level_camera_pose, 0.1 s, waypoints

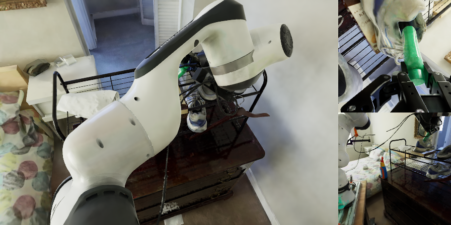R 56 497 555, -55 67 50, -78 -63 -1, 26. Camera 997, 1 81 59, 100 -1 0
R514624389445567550422437499026

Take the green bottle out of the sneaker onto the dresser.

R517619388444568548422437498000
